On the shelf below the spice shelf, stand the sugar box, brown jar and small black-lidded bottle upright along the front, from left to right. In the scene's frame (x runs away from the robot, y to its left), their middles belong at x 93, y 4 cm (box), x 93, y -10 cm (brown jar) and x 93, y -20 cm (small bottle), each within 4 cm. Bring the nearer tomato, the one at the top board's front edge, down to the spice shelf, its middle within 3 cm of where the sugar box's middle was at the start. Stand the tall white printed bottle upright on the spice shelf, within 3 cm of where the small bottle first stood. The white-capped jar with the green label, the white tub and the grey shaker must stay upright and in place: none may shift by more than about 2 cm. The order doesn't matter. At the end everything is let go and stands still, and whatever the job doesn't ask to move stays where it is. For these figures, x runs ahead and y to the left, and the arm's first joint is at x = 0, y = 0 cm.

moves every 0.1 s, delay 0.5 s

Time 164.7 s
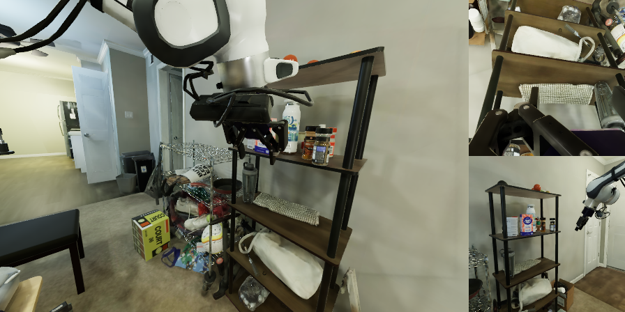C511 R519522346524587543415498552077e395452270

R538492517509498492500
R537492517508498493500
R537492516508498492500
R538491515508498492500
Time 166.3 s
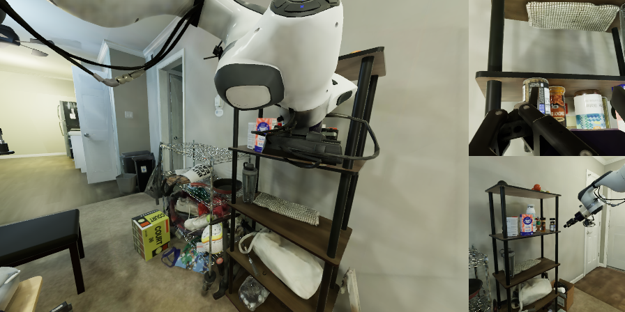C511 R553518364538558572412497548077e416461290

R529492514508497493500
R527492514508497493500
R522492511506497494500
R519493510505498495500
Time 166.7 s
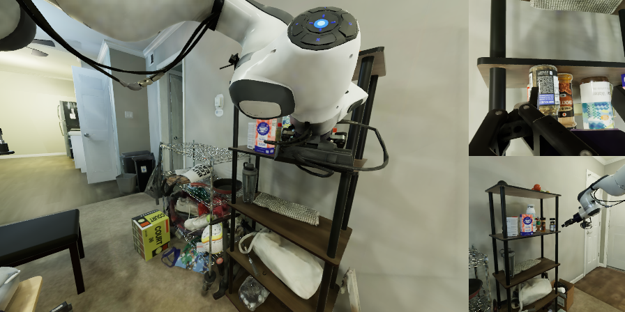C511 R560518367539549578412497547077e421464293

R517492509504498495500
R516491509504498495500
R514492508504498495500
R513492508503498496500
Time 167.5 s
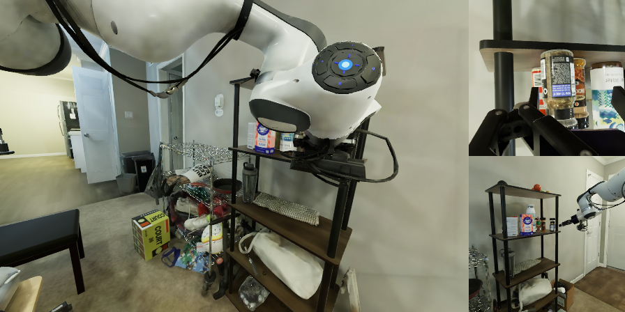C511 R569517372540539583411498545077e429470297

R508494503502499497500
R507493502502499497500
R507493502502499497500
R506493502501499497500
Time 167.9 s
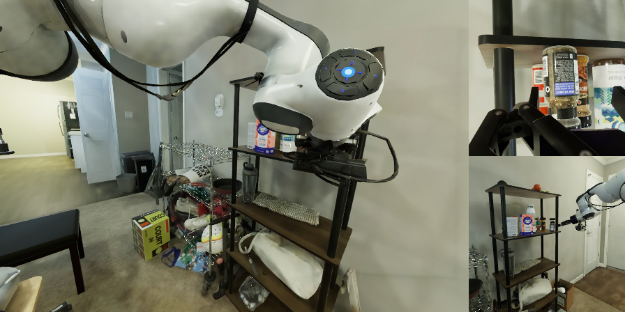C511 R571517374540538583410498544077e431472297

R506493502501499497500
R506493502501499497500
R505494501501499497500
R505495501501499497500
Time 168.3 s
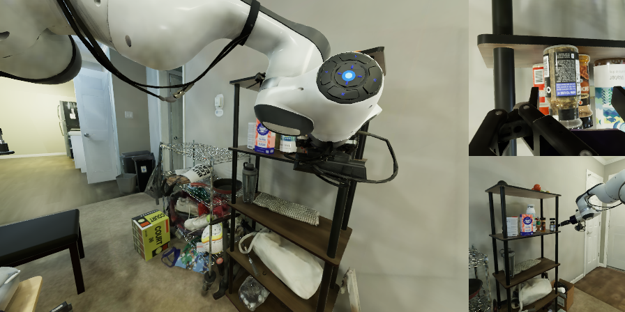C511 R571517375541537584410498544077e431472298

R505496501
R504496501
R504496501
R504496501
R504496501
R504496501
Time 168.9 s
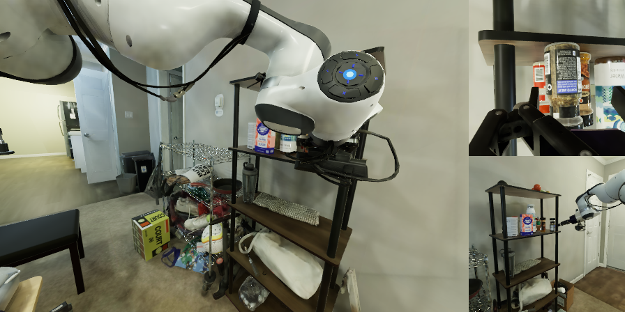C511 R572516375541537584410499544077e432473298

R503497501
R502498501
hold
hold
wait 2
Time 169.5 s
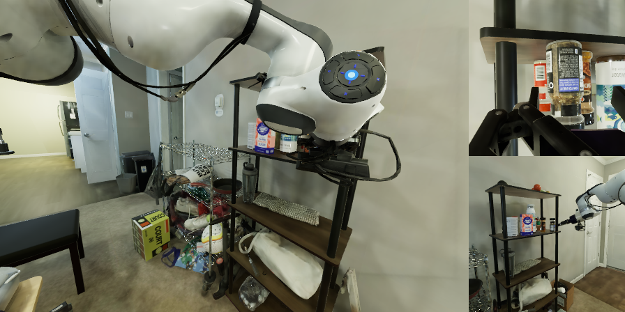C511 R573515375541536584410500544077e432473298

hold
hold
hold
R506504512
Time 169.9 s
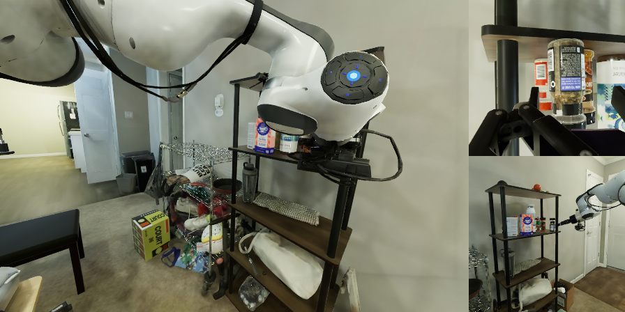C511 R573515375541535584410500544077e433474298

R513508524
R519511534
R524514538
R521511528
R521508525500503502500
R520505522500503502500
R516501517500503501500
R514501514499503501500
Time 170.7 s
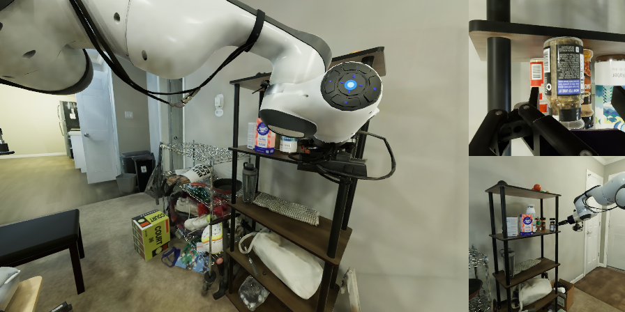C511 R575517383539535585409501541077e436478300

R512501511499503501500
R510501508499504501485
R508500504499504502485
R506500502499503502487
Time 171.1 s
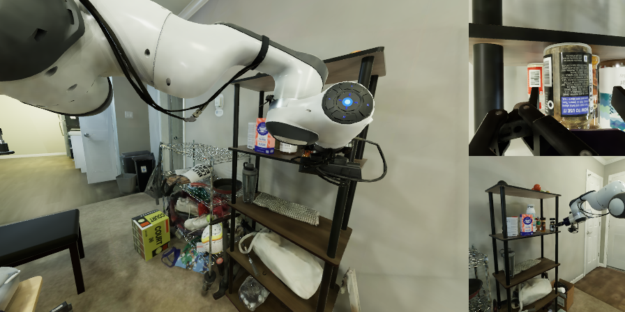C511 R579520390538534586409500541077e440485304

R504500501499503502500
R504500500498503501500
R503500500498503502500
R503500500498503502500
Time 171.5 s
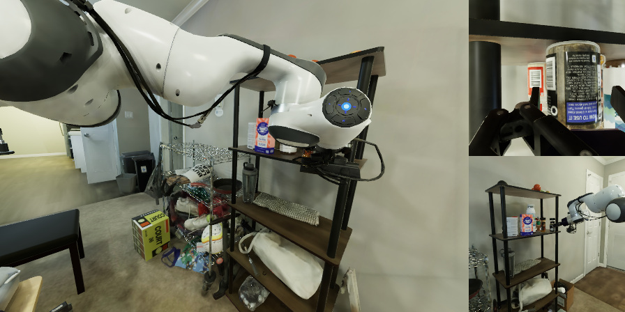C511 R581520392539534586409501541065e443488305

R503500500498503502500
R503501500498503502500
R503501500498503501500
R502501501
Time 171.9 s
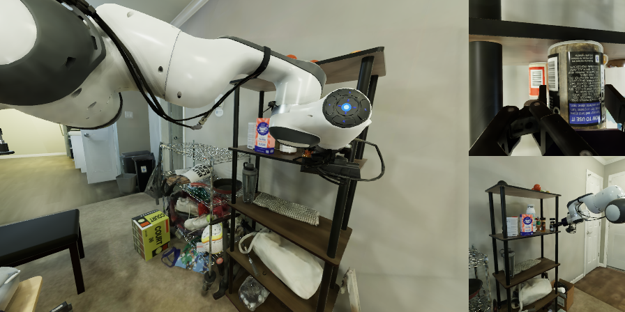C511 R581520392539533586409500541062e443489306

R501502501498502501460
R501502501498502501460
R501502501498502501460
R501502501499502501460
R501501501499502501460
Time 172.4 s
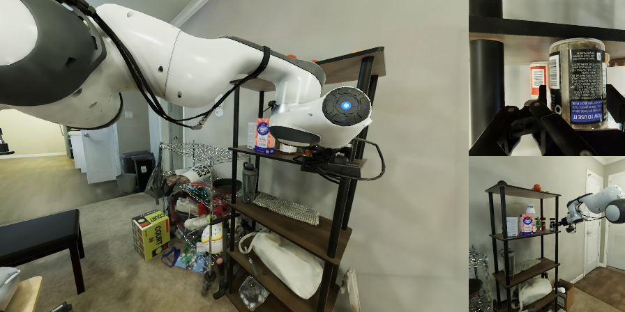C511 R582520392540534585409500542062e443489306

R501501501499502501460
hold
hold
hold
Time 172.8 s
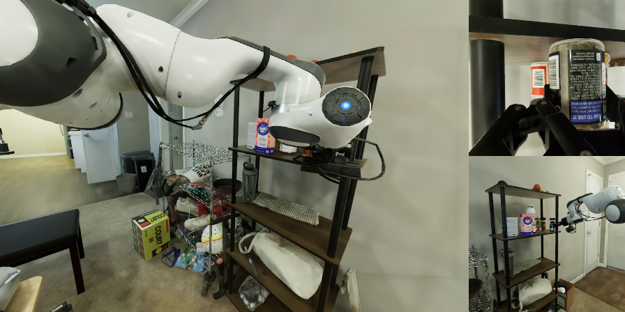C511 R582520392540534585409500542052e443489306

hold
R499497498
R497492494
R497485493
R496479492
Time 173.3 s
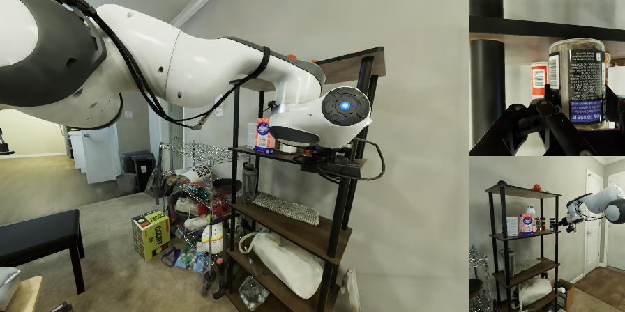C511 R582520392540534585410500543052e443489306

R496479492
R496481493
R496486495
R495490496
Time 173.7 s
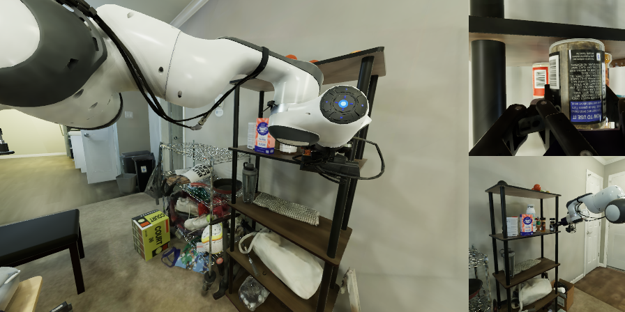C511 R582520392541535584410500544052e443489306

R495491496
R495491496
R495491496
R495491496
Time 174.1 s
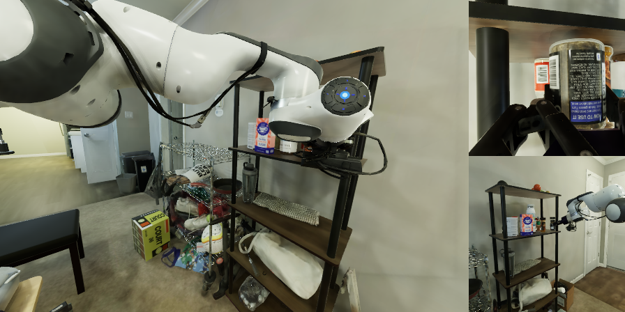C511 R582517391541535584410500544052e442488305

R495492496
R495495497
R495498498
R495502499
R495504499
R495504500
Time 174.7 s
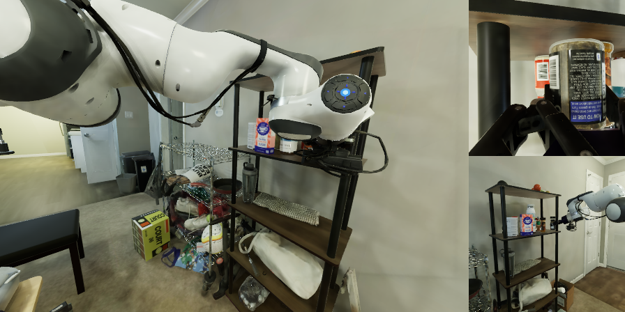C511 R582515391542535584410500544052e442487305

R495504500
R495503500
R495503500
R495503500
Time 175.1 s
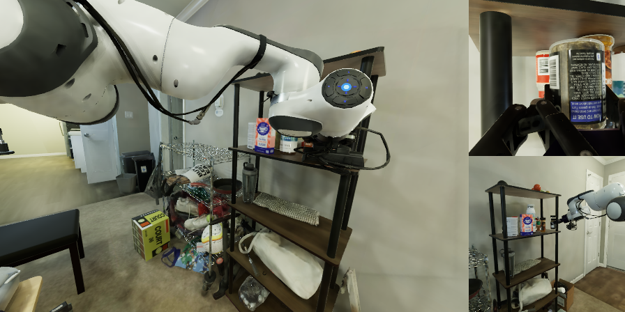C511 R582514390542534584411500545052e442487305

R495503500
R496502500
R497501500
hold
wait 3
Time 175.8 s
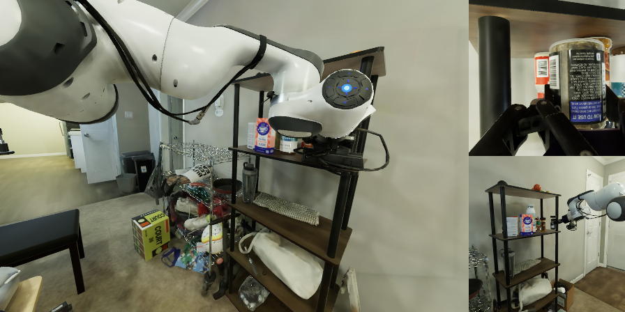C511 R581514390541535584410499544052e442486305

R497501486
R494501472
R491501459
R489499451
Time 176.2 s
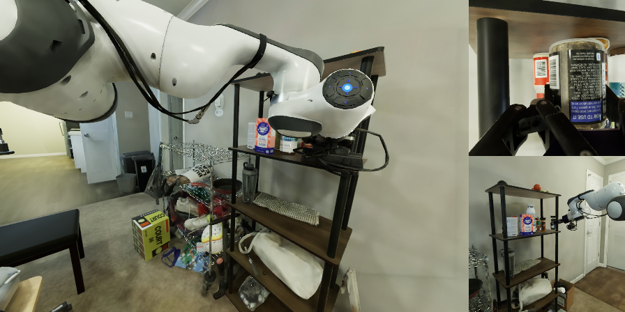C511 R581514390541535584410499544052e441485304

R489498459
R487509465
R485520472
R487520483502500498490
R489527493503500498490
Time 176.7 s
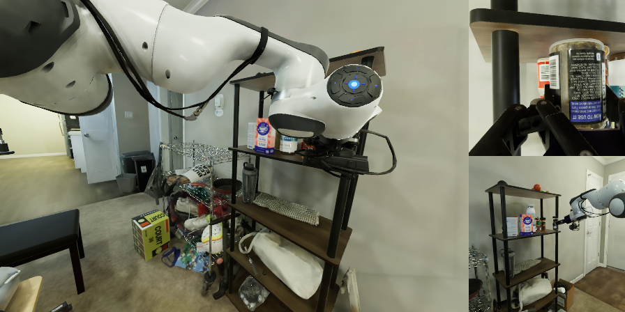C511 R580516381541537583410499544052e439482302

R491531503503501498490
R492534507504502497490
R494539508503503497490
R497541507502505497490
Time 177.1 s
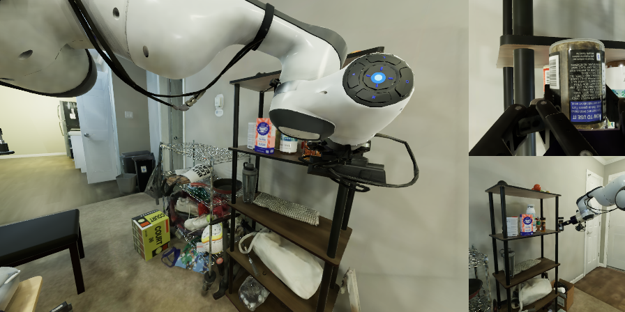C511 R577520371541538583410499544052e436477298

R500541506502505497490
R502543506501506497490
R503545506501507497490
R505543506500507497490
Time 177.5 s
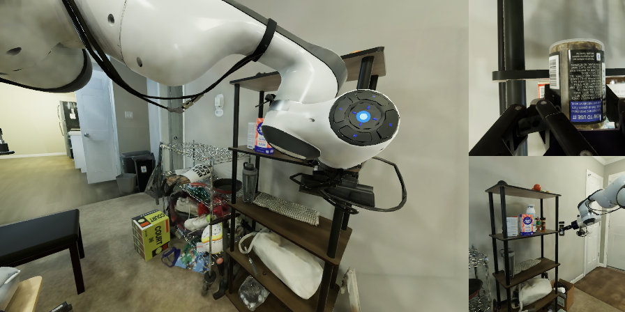C511 R573531372540536584410498543052e435476297

R505544507500508497490
R505545507500509497490
R506538506500508498490
R505541506499508498490
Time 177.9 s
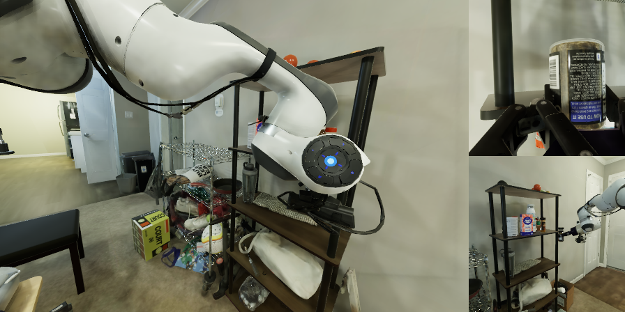C511 R569544374542535584411498546052e436477299

R505542505499509498490
R506533504499508498490
R507537506498509498490
R508540508498509499490
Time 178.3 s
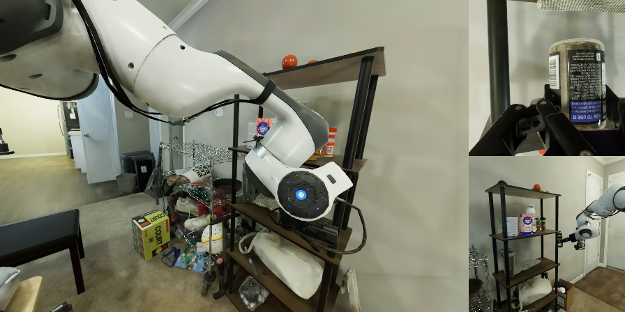C511 R567556376547534581414498551052e437479301

R509532506499508499490
R515535512499507499490
R523536517499507498490
R526532517499507498490
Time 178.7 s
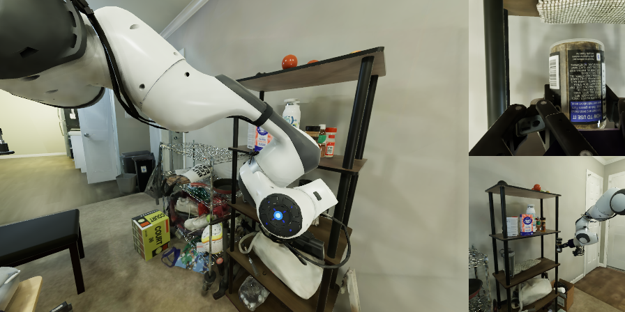C511 R566567378551535579417498555052e439482304

R531533522498506498490
R534533525498505498490
R537531526499505498490
R538530526500505498490
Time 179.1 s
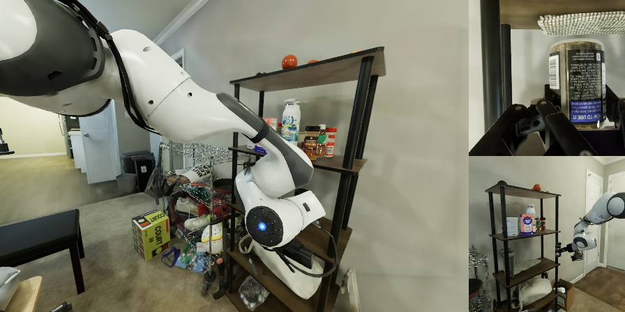C511 R565576380555535576420497559052e440487307

R537529525501505499490
R536527524501504500490
R534525522501504500490
R533524521501504500490
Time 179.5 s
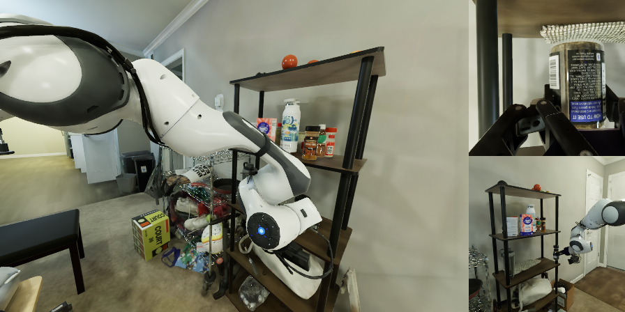C511 R569583386556536574421499561052e443495311

R531523519500504500490
R529522518500503500490
R526522516500503499490
R524522515500503499490
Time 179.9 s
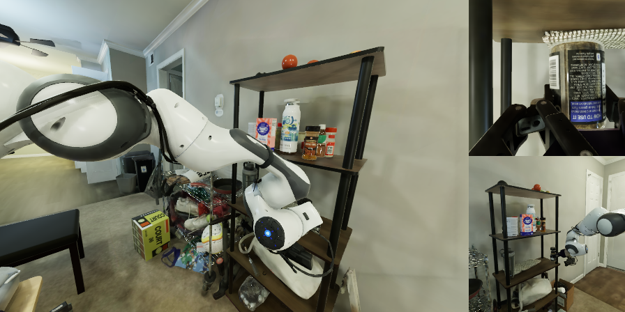C511 R575589392557536574421500561052e447507315

R521523512501503499490
R519524510501503499490
R515526506501503499490
R512526503501503499490
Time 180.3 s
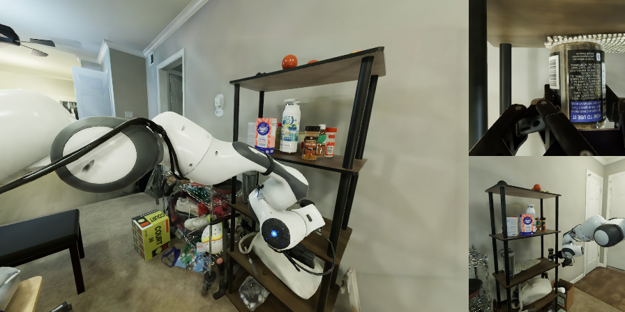C511 R580594397557536574421499562052e450518317

R510522502501503499490
R509520500501503499490
R508517499501503499490
R508515498501503500490
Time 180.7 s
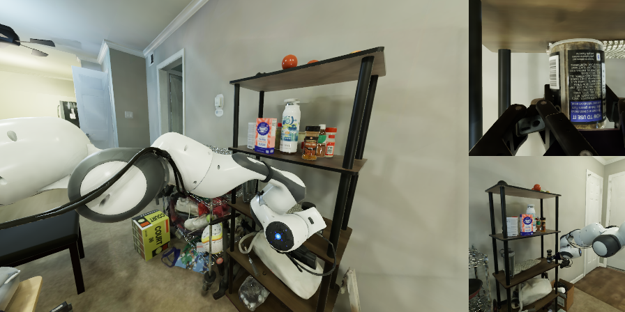C511 R583599400557536574421500562052e451529317

R508512497501503500490
R507512497501503500490
R507512497501503499490
R506513497501503499490
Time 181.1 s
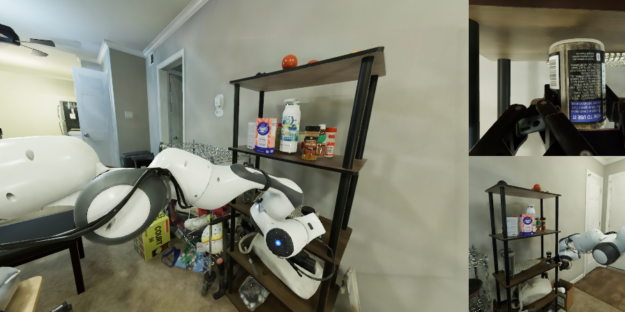C511 R584604401558536573421500562052e451537317

R506514496501503499490
R506512496501503500536
R505511495501503500536
R504511495501503500536
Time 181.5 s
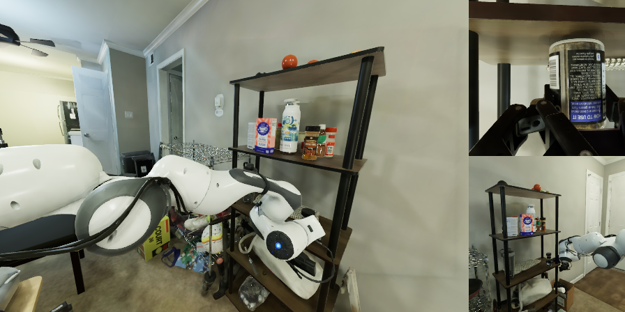C511 R584606402558536573421500562052e451541317

R504511494501503500529
R504511494501503500520
R504511493500503500510
R503511493500503500500
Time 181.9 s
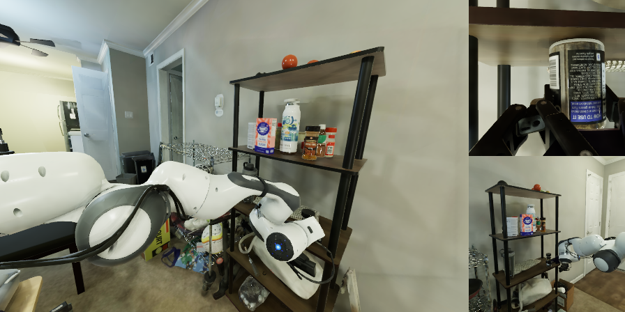C511 R585606402558536573421500562058e451544316

R503512493500503501500
R503512493500503501500
R503512493500503501500
R503511494501503500500
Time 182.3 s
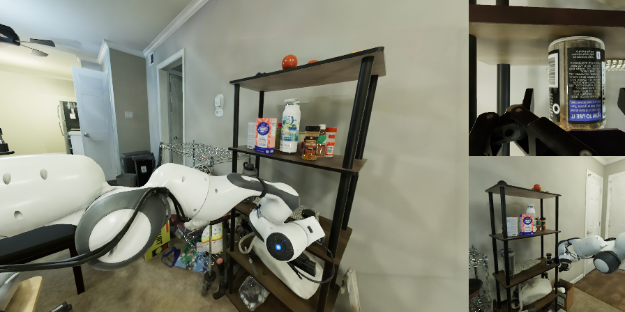C511 R585606402558535574421500562088e451545316

R503511494501503500500
R502509496
R503506497
R503503498
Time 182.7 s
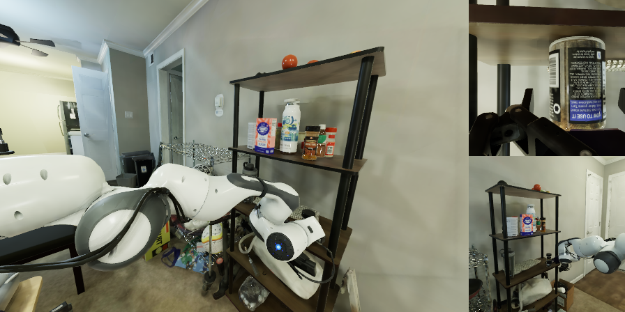C511 R585606402558536573421500562088e451546316

R503502498
R503502498
R502503498
R502503498
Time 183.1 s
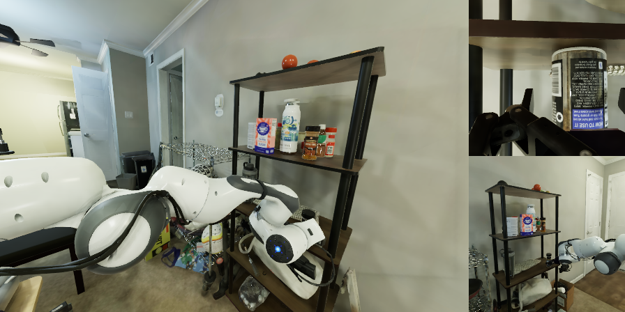C511 R585609401558536573422500563088e451547315

R502503498
R502503498
R502503498
R502503499
R502502499
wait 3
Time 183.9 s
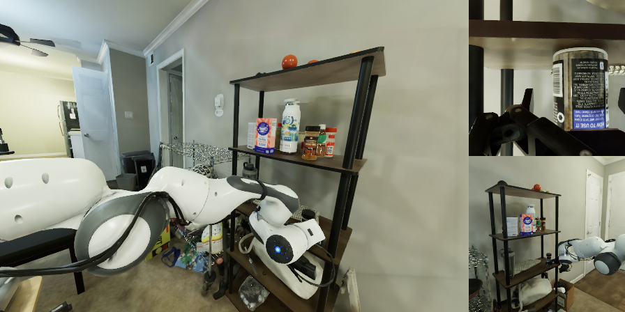C511 R585609401559536572422500563088e451548315

hold
hold
hold
hold
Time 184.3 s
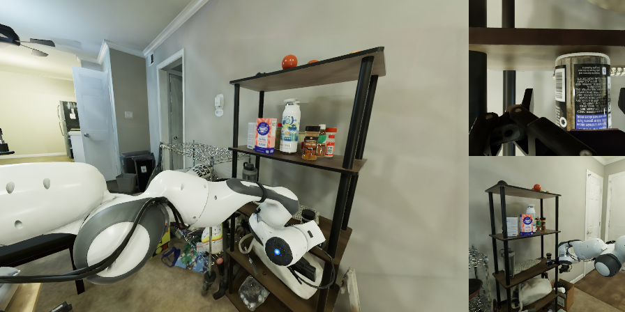C511 R586609400559536572423500564088e451550315

hold
hold
hold
hold
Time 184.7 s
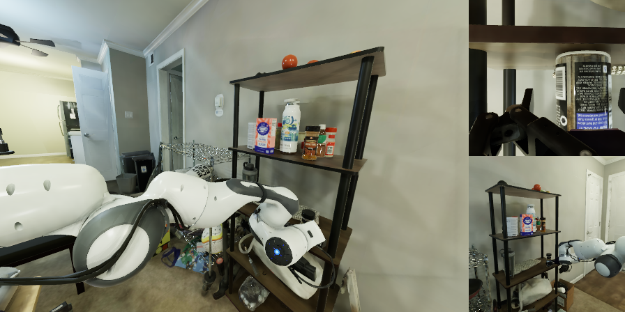C511 R586609401560535572423500564088e451550314

R498499499
R497499497
R495498496498500500500
R494497494
R491495493497499501500
R488494493497498501500
R485494492497498501500
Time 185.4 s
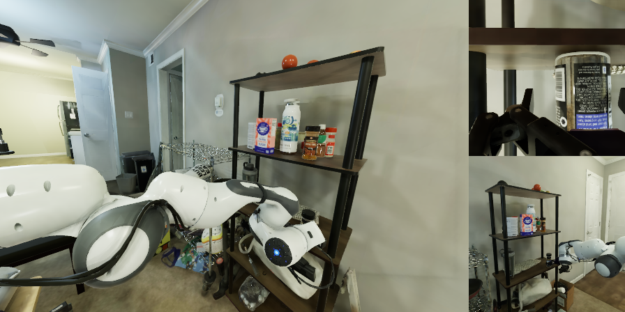C511 R586609401560534572423498564088e451550314

R483493491497497501500
R480493489496497502500
R477493487496497503500
R474491484495497503500
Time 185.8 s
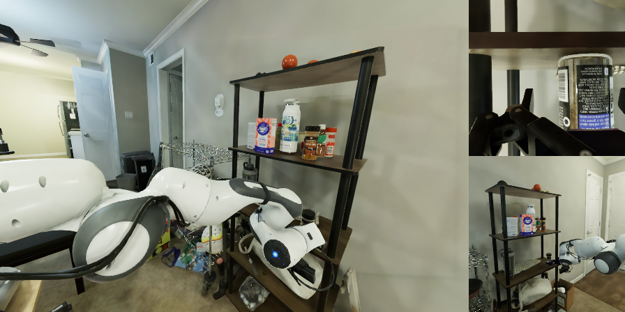C511 R586609399561534571424499566088e452545315

R471490481495497504500
R469487479495497504500
R466485477495496504500
R463481477495495504500
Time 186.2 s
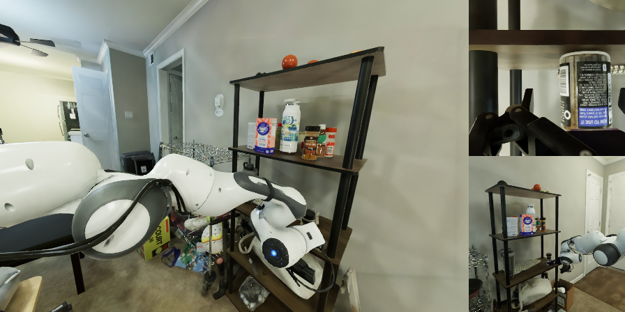C511 R584608396561536570425499566088e452536316

R460478477495494504500
R458470479496492503500
R456463482497490502500
R454448489500487500500
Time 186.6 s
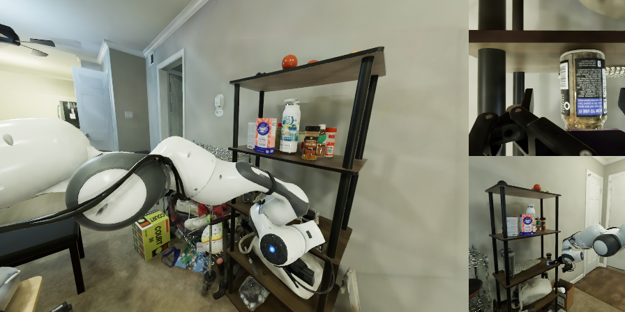C511 R581606391560541569425499566088e451524316

R453436494503484499500
R452426498505482498500
R452421500507482498500
R451421501508481498500
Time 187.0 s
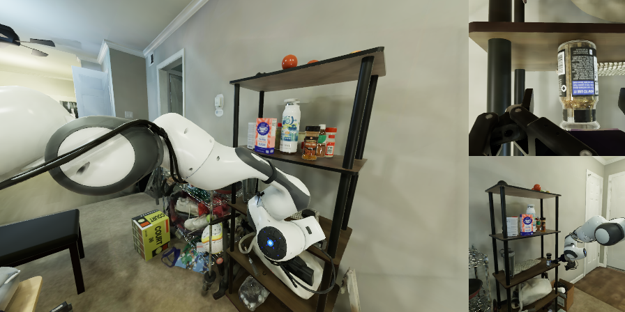C511 R576600387558544569423499564088e449511314

R450422502508481499500
R450424502508481500500
R450425502508481500500
R451426502508482500500
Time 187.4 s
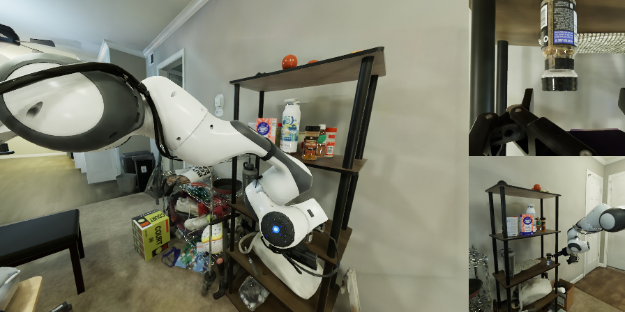C511 R570580388550538578415501553088e445496309

R452427502507482500500
R453428503507481501500
R453428503507481501500
R455429502507481501500
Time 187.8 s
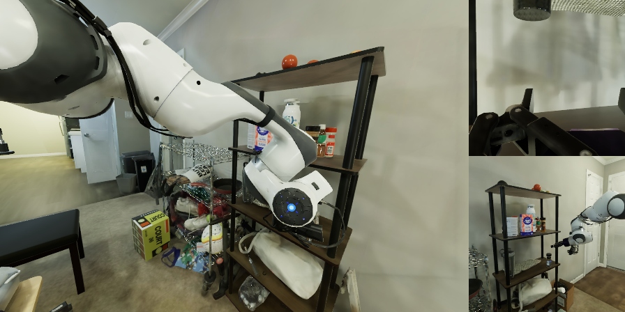C511 R563555391537528589408501538088e440484303

R457431502507482501500
R462436507507483501500
R465441513506484501500
R471459524504487502500
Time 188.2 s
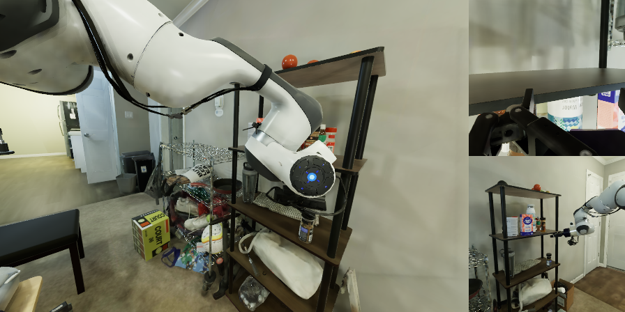C511 R555531395522519596403501523088e436476298

R476474533502490502500
R482490527500492502500
R487500528498494502500
R491505526498495502500
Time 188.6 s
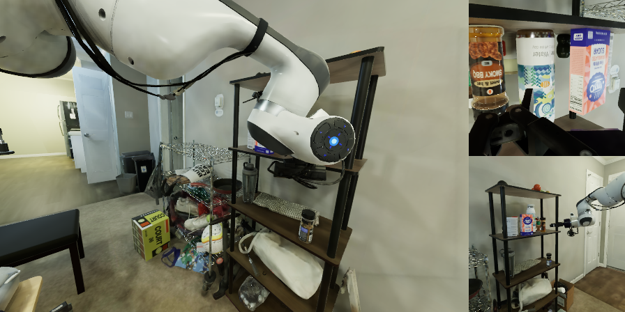C511 R547509397508510599400501508088e433472295

R494506523498497502500
R495507523497498502500
R496506521497498502500
R495506519497498502500
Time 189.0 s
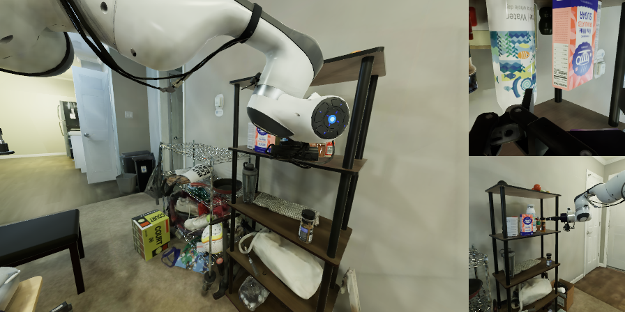C511 R543500406502506600400501501088e433473296

R496506515497498501500
R496507513497498501500
R496507512497498501500
R496507512497499502500
